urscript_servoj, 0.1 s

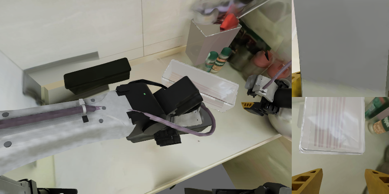R joints -24 85 49 -32 -34 -90, 322 -351 86, 51 39 -76, 84 -39 37, 57. L joints -61 107 81 -41 -5 21, 222 -70 92, 26 -30 -92, -96 -18 -21, 78. Camera 55 -6 546, 49 2 -87, 1 -100 -1
servoj([-0.4248, 1.4844, 0.8575, -0.5649, -0.6015, -1.5623]) # right
rq_move(101) # right
servoj([-1.0732, 1.8733, 1.4201, -0.7153, -0.0808, 0.3662]) # left
rq_move(43) # left

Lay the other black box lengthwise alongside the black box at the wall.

rq_move(103) # right
servoj([-1.0180, 1.7631, 1.3033, -0.6861, -0.0644, 0.4111]) # left
rq_move(152) # left
